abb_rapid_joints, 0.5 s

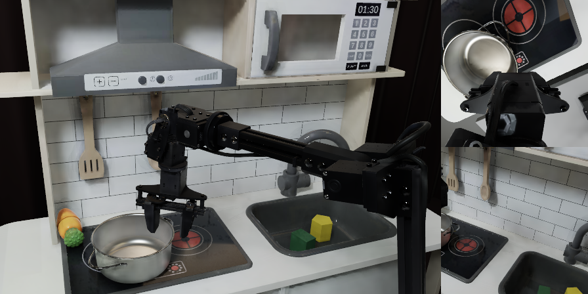R joints 27 12 -10 1 86 60, 314 159 83, 2 4 -100, -55 -83 -4, 36. Camera -199 326 419, 84 -40 -37, -41 -91 4
MoveAbsJ [26.6,11.7,-10.3,1.1,86.5,59.9], vmax, fine, tool0;
g_MoveTo 35.9;

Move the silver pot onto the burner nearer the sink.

MoveAbsJ [25.6,13.4,-3.8,0.4,79.3,59.6], vmax, fine, tool0;
g_MoveTo 31.2;
